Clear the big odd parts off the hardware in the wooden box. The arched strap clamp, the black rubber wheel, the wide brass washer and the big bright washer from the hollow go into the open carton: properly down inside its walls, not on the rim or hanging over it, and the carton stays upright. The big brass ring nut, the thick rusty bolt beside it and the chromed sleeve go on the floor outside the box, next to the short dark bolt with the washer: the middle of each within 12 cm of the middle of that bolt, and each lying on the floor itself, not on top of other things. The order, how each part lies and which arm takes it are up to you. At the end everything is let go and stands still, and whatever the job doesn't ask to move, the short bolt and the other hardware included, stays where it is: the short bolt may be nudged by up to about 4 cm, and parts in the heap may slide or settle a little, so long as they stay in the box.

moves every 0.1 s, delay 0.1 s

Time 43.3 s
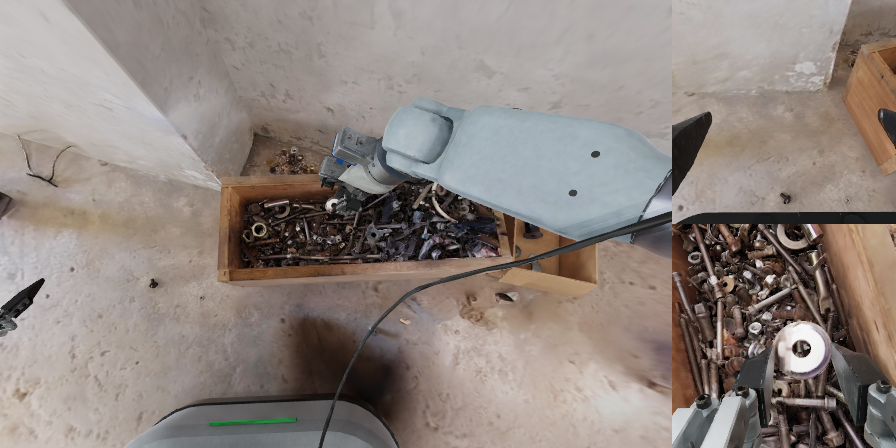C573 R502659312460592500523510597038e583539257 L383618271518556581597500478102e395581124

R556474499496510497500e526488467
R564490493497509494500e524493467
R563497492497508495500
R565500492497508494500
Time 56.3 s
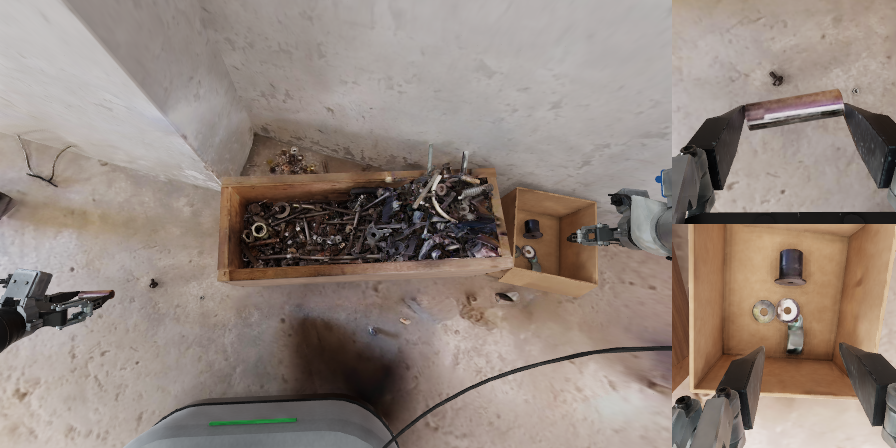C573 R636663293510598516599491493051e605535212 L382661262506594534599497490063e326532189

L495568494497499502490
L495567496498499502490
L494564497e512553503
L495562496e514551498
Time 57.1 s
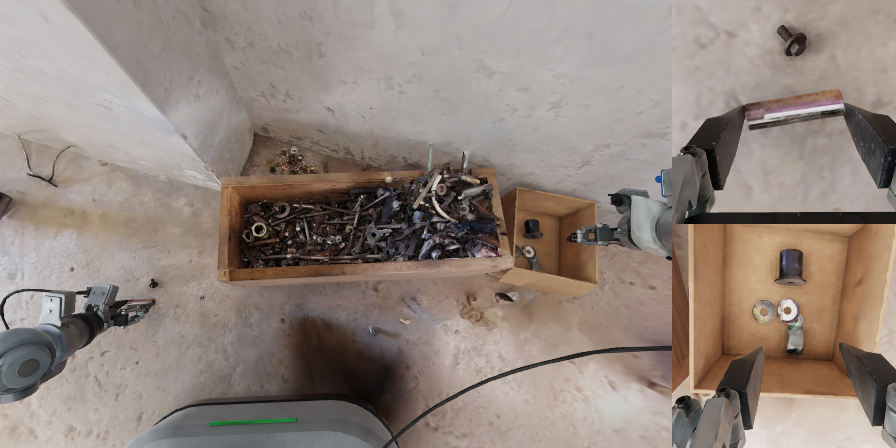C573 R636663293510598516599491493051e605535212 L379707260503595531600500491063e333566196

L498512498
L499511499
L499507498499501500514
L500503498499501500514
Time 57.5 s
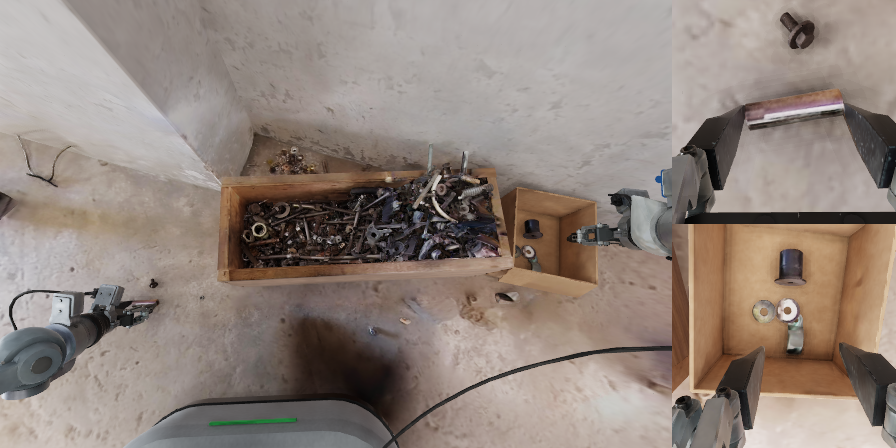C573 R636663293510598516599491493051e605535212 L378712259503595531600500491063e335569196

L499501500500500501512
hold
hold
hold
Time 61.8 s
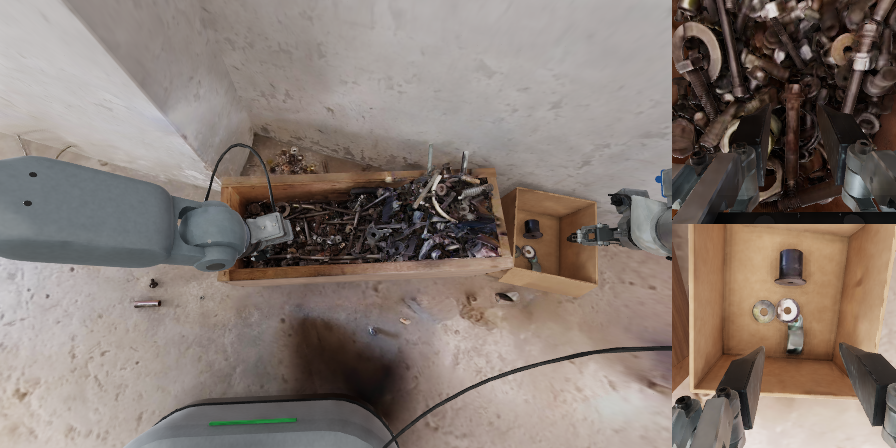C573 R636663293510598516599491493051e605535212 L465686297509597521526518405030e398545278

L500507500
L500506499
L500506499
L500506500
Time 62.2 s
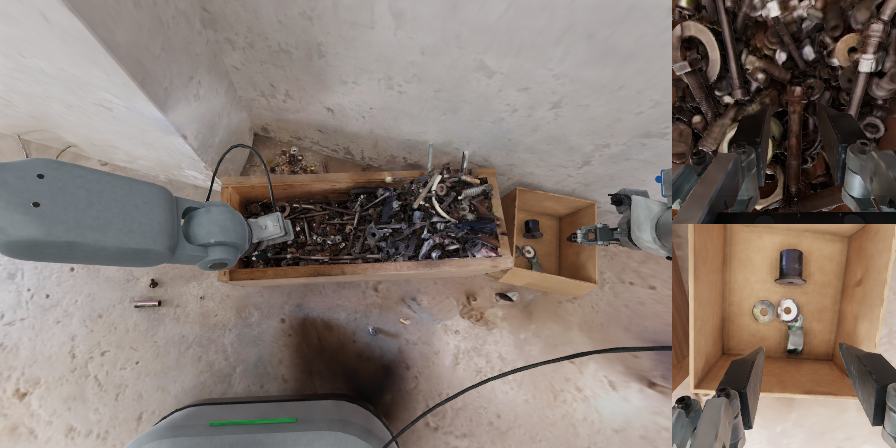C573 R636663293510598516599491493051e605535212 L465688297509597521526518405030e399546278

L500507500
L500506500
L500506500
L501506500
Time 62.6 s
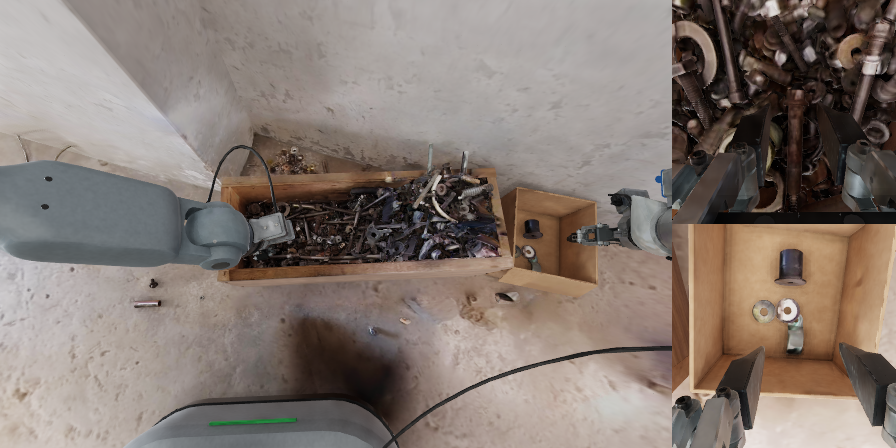C573 R636663293510598516599491493051e605535212 L465690297509597521526518405030e400547278

L501507500
L500506499
L499503499499501500471
L500501499499501500471
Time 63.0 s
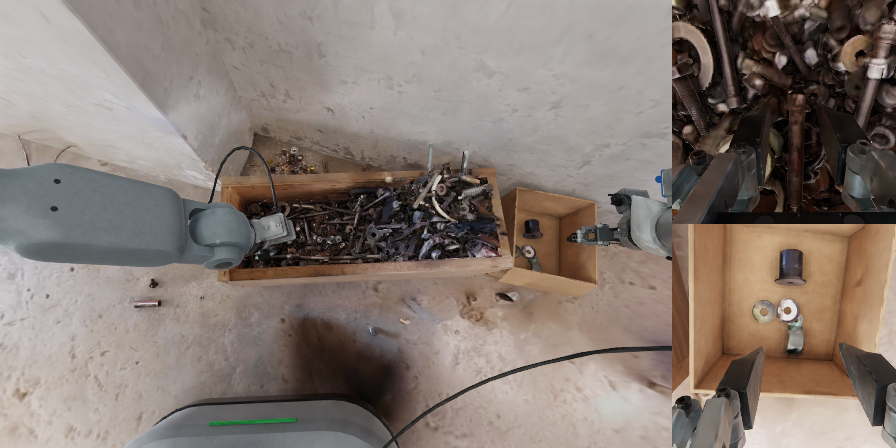C573 R636663293510598516599491493051e605535212 L465692298509598520526517405025e400549278

L500501500500500501481
L500500500500500500484
L500500500500500500484
L499500500500500500484
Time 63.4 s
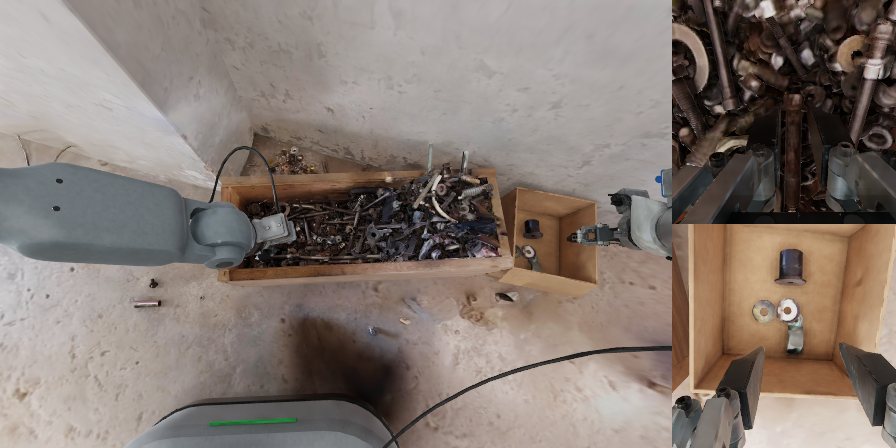C573 R636663293510598516599491493051e605535212 L466692297509598520526517405017e401548278

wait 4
L500494499
L499487499
L500481499
L502479499
L505467498
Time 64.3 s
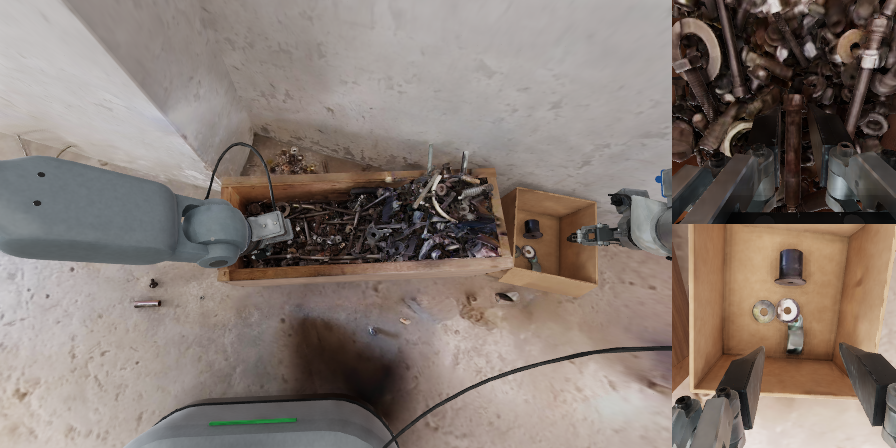C573 R636663293510598516599491493051e605535212 L465687297508598520526517405017e399544278

L504457499
L503444500
L500437498
L480446496500501497490
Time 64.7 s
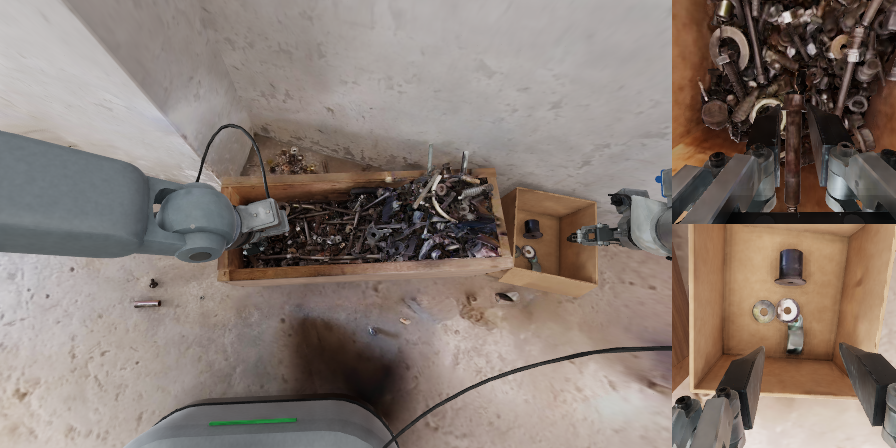C573 R636663293510598516599491493051e605535212 L464669297508598520526517405017e393532278

L460459494499502495490e458449481
L440482490498501495490e454459476
L435494491499501496490
L431501489498500496490
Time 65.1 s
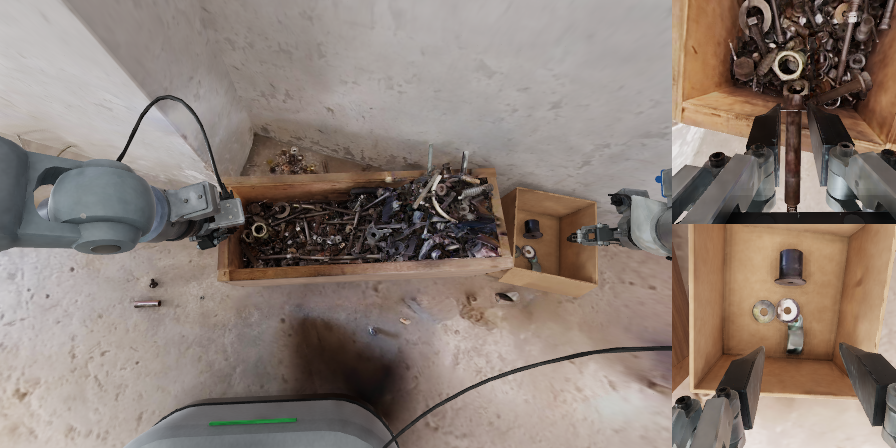C573 R636663293510598516599491493051e605535212 L451655296515597519525515404017e379516272

L434500490498500495490
L434500491498500495490
L434501491498500495490
L433501493498500496490
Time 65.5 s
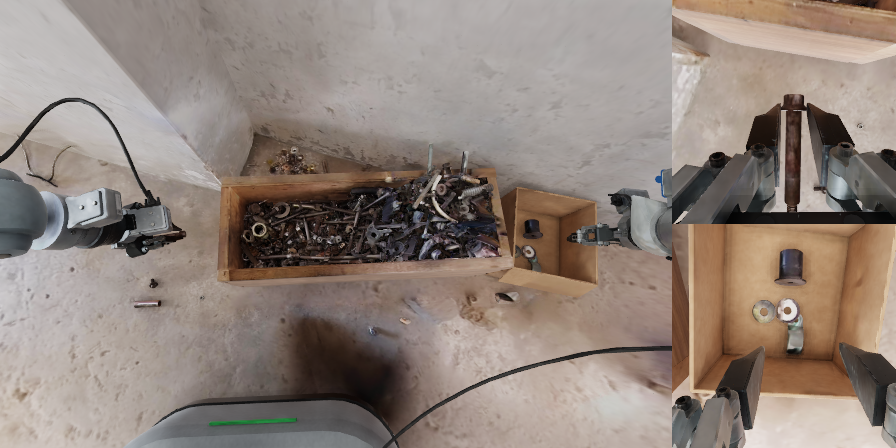C573 R636663293510598516599491493051e605535212 L421655291523596516524510404017e357510255

L431502495498499496490e459504452
L439518497498499495490e466520464
L447534497498499494490
L467552497498500494490
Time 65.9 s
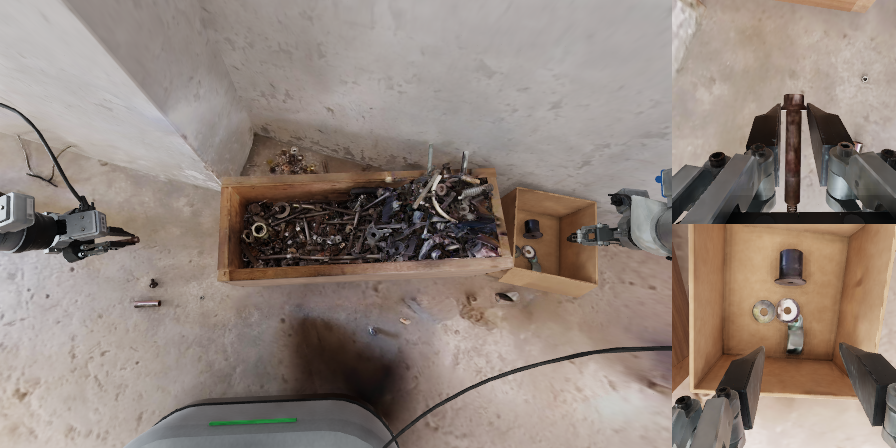C573 R636663293510598516599491493051e605535212 L397659289531594513524505403017e343513241

L482564499498499495490
L494568499498500495490e509559520
L496568500499501496490e511562515
L496565500
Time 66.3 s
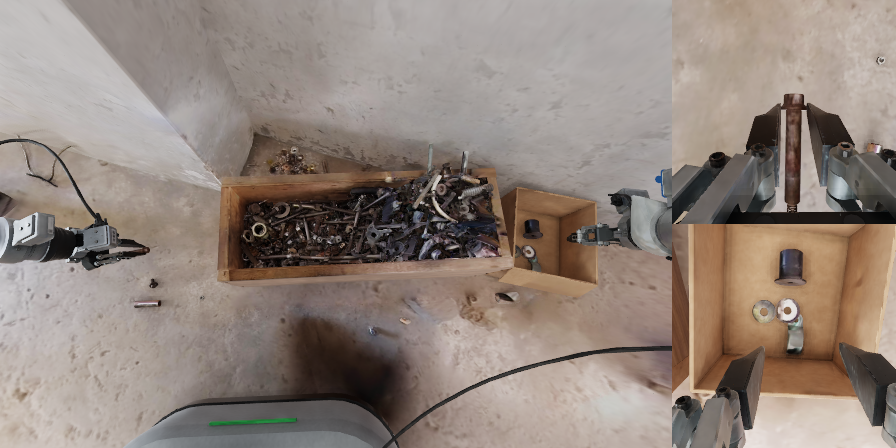C573 R636663293510598516599491493051e605535212 L391684288539591511524501403017e345532247

L497563501
L497550502
L497540501e511539499
L497526502e505527495
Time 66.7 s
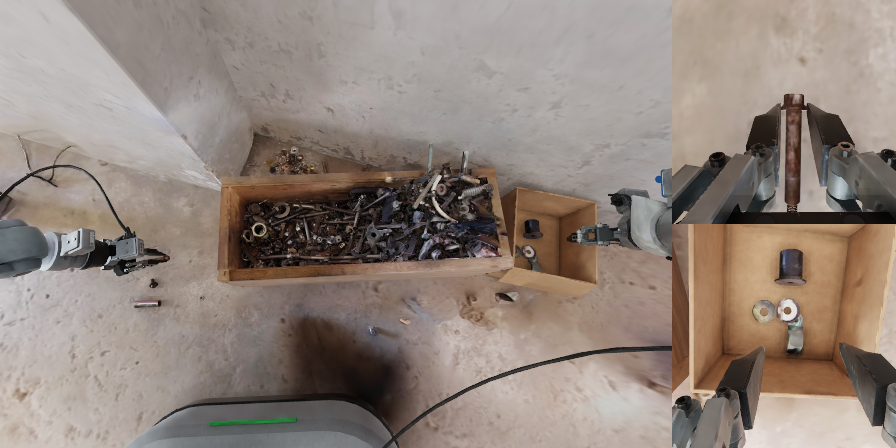C573 R636663293510598516599491493051e605535212 L391706288540591510523500403017e352551252

L499517501
L501511502
L501510501
L501506500499500499514
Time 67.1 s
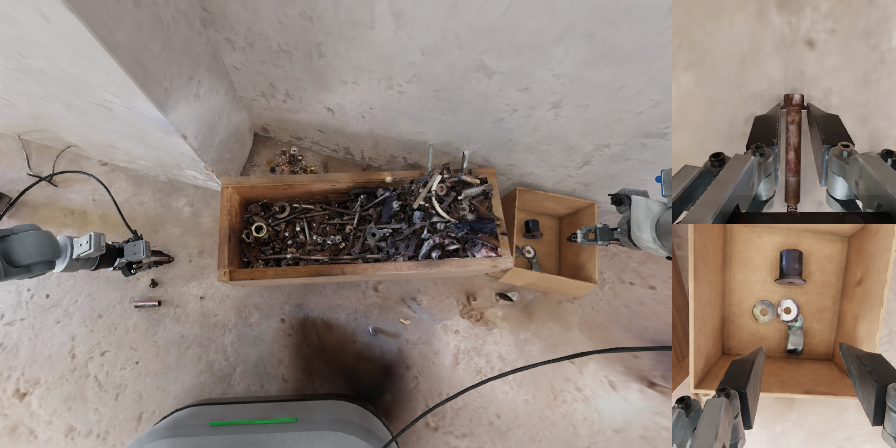C573 R636663293510598516599491493051e605535212 L390713288540591510523501403017e354559251

L501503500499500499514
L501501503500499500512
hold
hold
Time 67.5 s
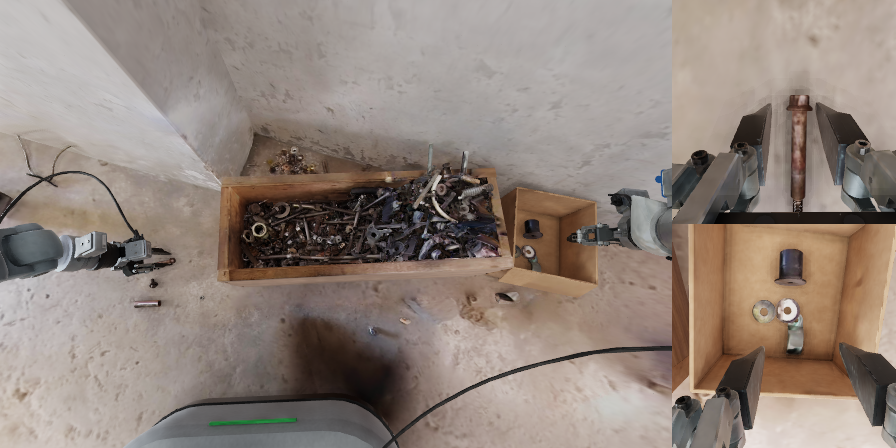C573 R636663293510598516599491493051e605535212 L390714288540591510524500403029e355560251

L502500499
L502500499
hold
hold
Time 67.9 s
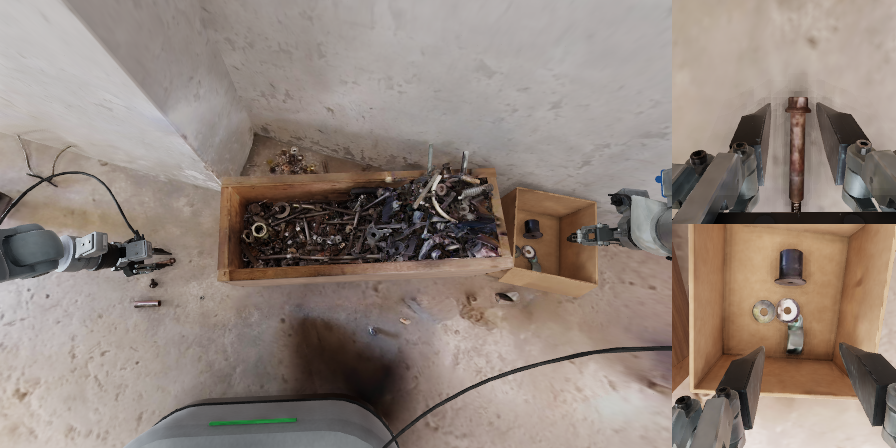C573 R636663293510598516599491493051e605535212 L390714288540591510524500403030e355560251

hold
L501491500
L501481500
L500468502501502501500
L500461500501504502500
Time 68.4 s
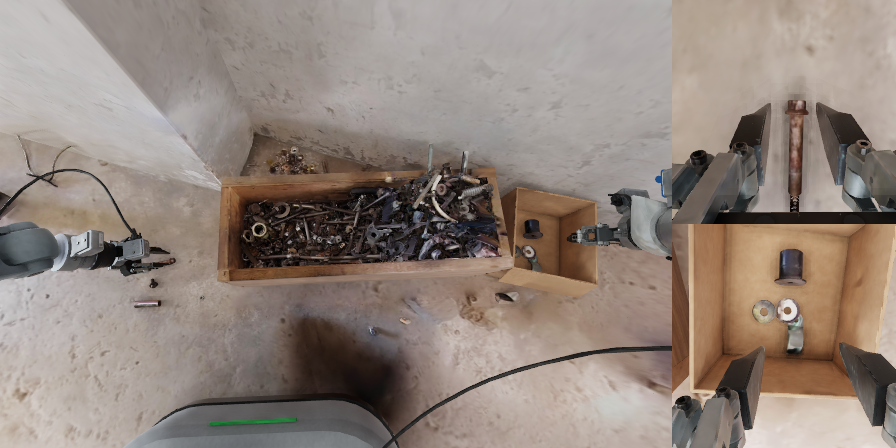C573 R636663293510598516599491493051e605535212 L390709288540591510524500403030e352555250

L502448500501505502500
L503439499500506503500e473454476
L504433500500506503500e472456468
L509431503502505502500
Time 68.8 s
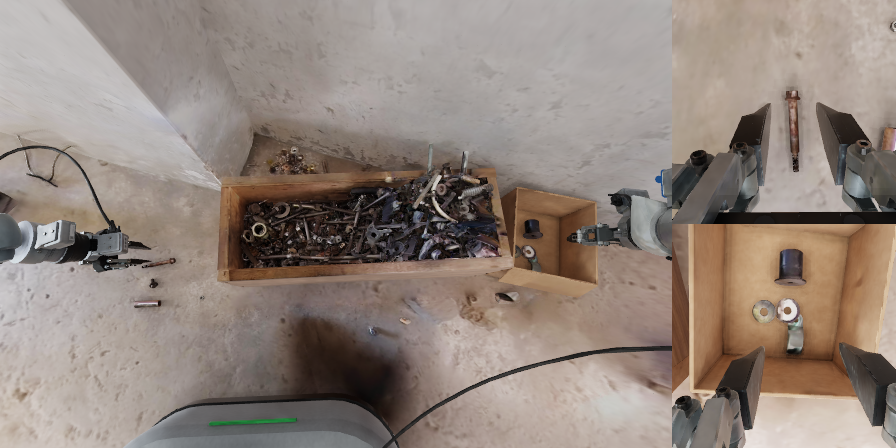C573 R636663293510598516599491493051e605535212 L388692287535593507517501401030e345540246

L512432505502506503500
L513434502501507504500
L531448506501508504512e496481490
L549462510501508504513e506491509
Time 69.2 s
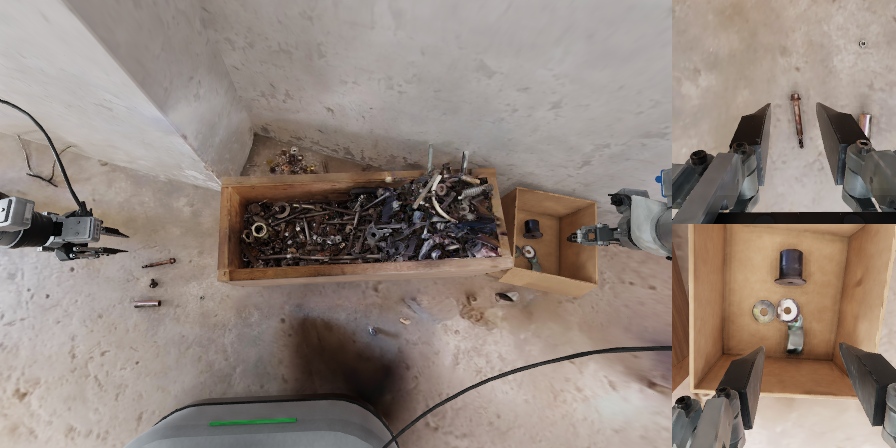C573 R636663293510598516599491493051e605535212 L392663289529595506508503400031e338524236

L564479512501508503509
L567492512501507504500
L566500511501507504500
L565501511500507504500e536513543
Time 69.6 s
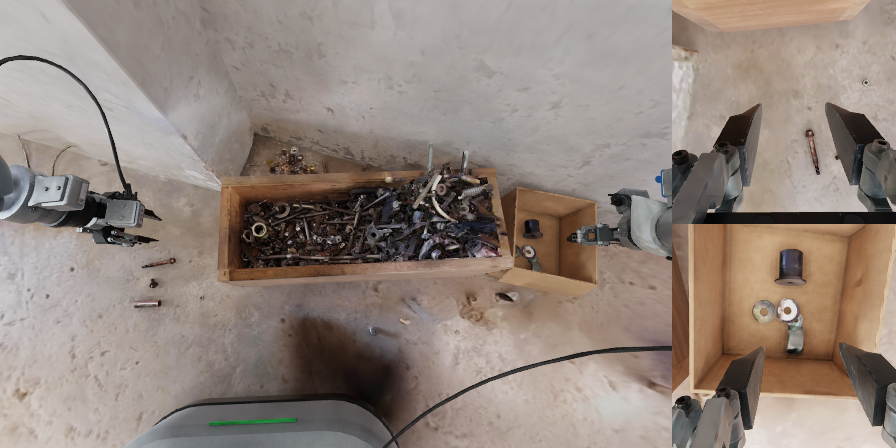C573 R636663293510598516599491493051e605535212 L416655294523597505498505400042e346522248

L563501513500506504500e540515541
L565501515501506503500
L557510514501506503500
L550520513501505504500
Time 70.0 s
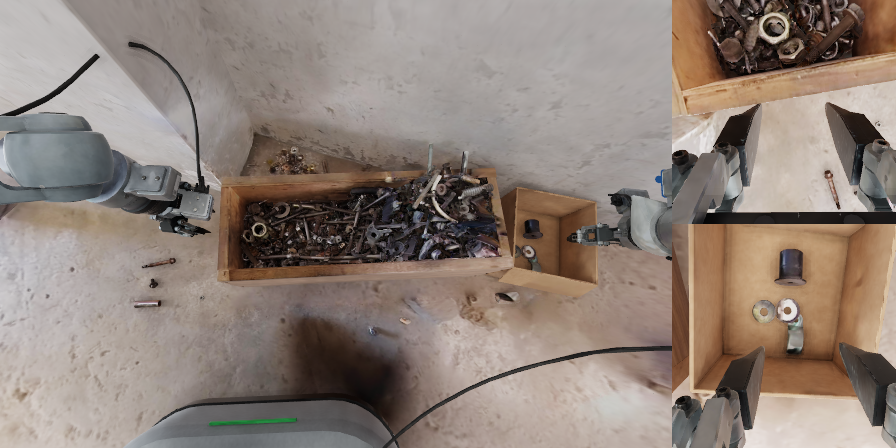C573 R636663293510598516599491493051e605535212 L442656299518598503489505401042e363527264

L532533509500502503500
L521540506
L506543503e522524509
L503541501e519521506
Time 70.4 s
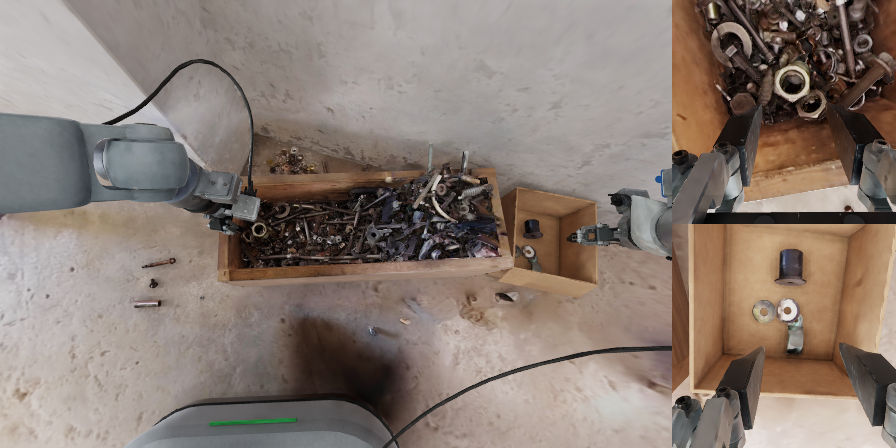C573 R636663293510598516599491493051e605535212 L455669302516599503485505401042e378536273

L498529501
L497519501
L499508502
L498504501
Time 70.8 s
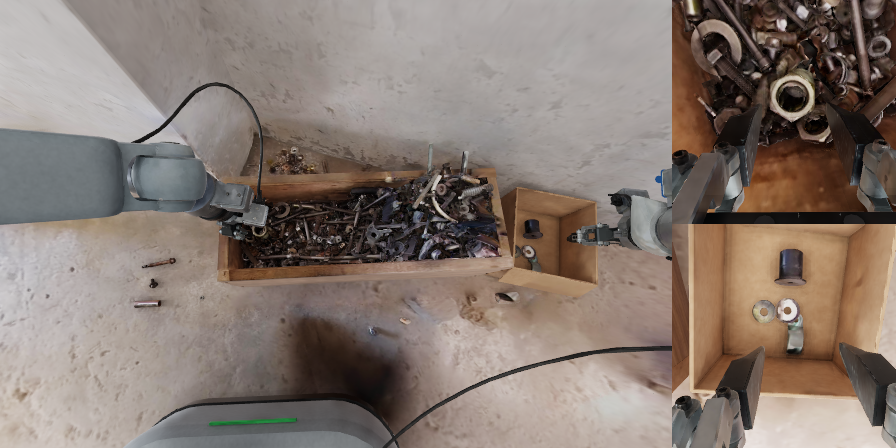C573 R636663293510598516599491493051e605535212 L456679302516599503486505401042e383542274

L499502500
L499502500
L499501500
hold
hold
hold
L498501500
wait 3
L500503500500501500500
L500505500500502501500
L501506499
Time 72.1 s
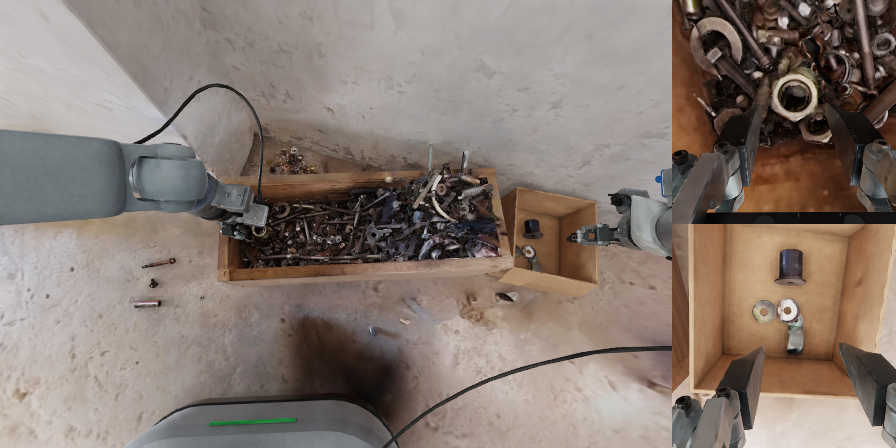C573 R636663293510598516599491493051e605535212 L456680303515599503485505401042e384543274

L501507499
L500507500500501501500
L500507500e508499503
L502506500
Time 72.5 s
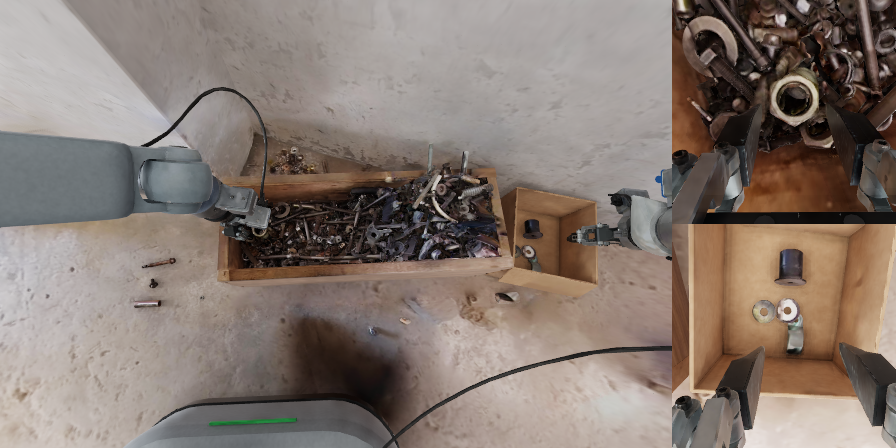C573 R636663293510598516599491493051e605535212 L456682303514599503483505402042e386544275

L500506501
L500505501
L500505499
L500504499
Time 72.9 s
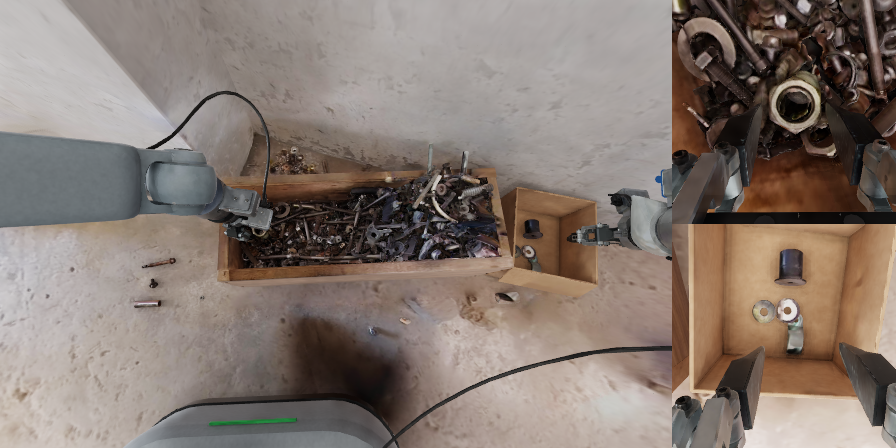C573 R636663293510598516599491493051e605535212 L456684303514599503483505402042e388545276

L501503500
L501503499
L501503500
L500503500
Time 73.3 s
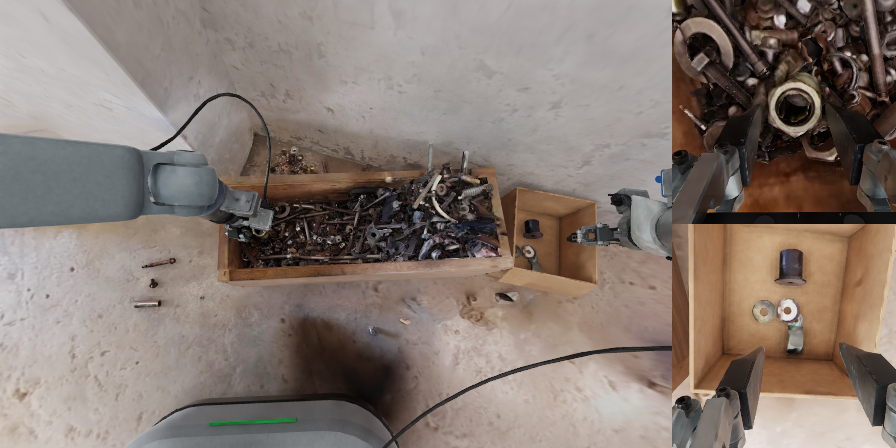C573 R636663293510598516599491493051e605535212 L457686303514599503483505402042e388546276

L500502500
hold
hold
L500500500
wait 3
L500500500500500500494
L500500500500500500494
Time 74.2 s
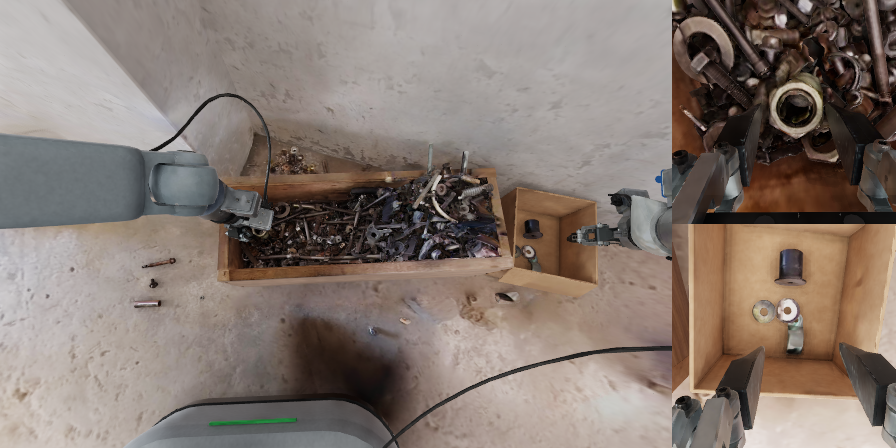C573 R636663293510598516599491493051e605535212 L457686303514599503483505402041e388546276

L500500500500500500488
L500500500500500500488
L500500500500500500488
L500500501500500500488
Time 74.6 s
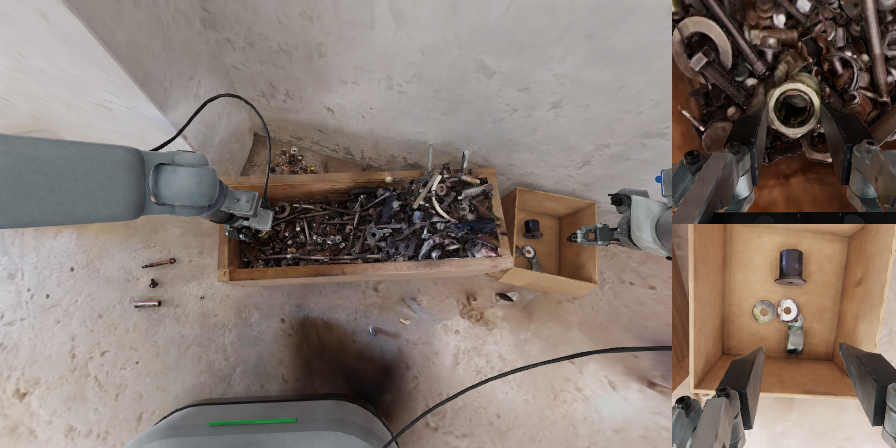C573 R636663293510598516599491493051e605535212 L456686303514599502483505402034e388546276

L500500501500500500494
L500500501500500500494
L500500501500500500494
L500500501500500500504
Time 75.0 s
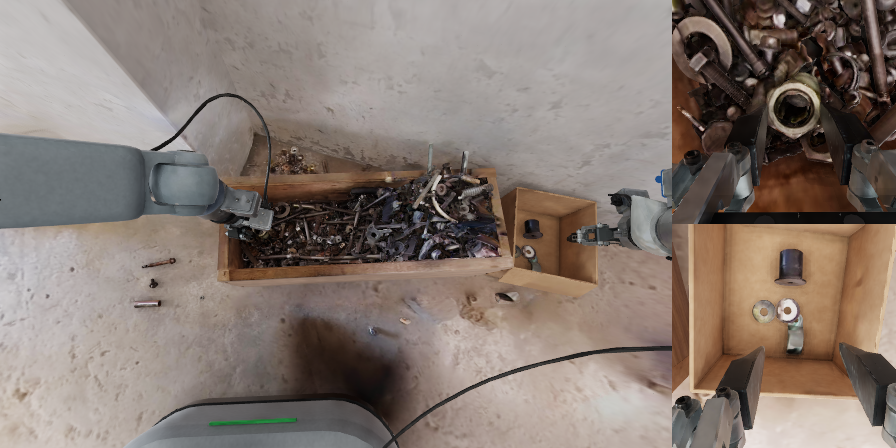C573 R636663293510598516599491493051e605535212 L456686303514599502483505402034e389546276

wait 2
L500493500
L499487500
L499481501
L500478500
L502466500
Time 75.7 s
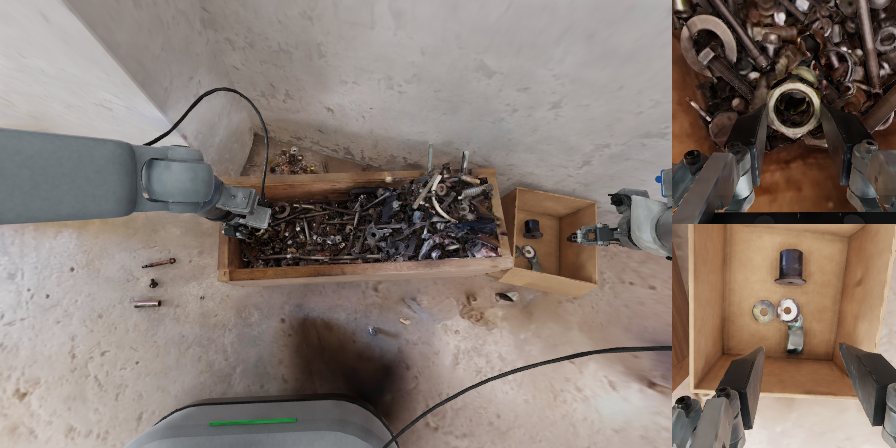C573 R636663293510598516599491493051e605535212 L456681303513599502483505402034e387542276

L502456499
L494446496
L486442490500500498500
L467460479499499496500
